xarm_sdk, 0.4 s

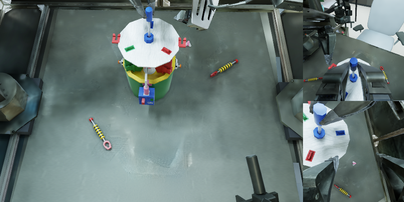R 139 -49 319, 44 51 -74, 90 -19 40, 63. L 100 27 331, -77 -39 -50, -46 89 1, 14. Camera -374 3 836, 44 2 -90, 3 -100 -1
right.set_servo_cartesian([138.9, -48.8, 319.3, 151.8, -32.4, 94.3])
right.set_gripper_position(845)
left.set_servo_cartesian([99.8, 27.1, 330.6, 178.3, -59.9, -151.4])
left.set_gripper_position(185)

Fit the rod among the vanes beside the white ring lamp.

right.set_servo_cartesian([138.6, -49.0, 319.1, 151.9, -32.3, 94.3])
right.set_gripper_position(849)
left.set_servo_cartesian([99.6, 28.1, 325.3, 178.4, -59.6, -151.5])
left.set_gripper_position(0)
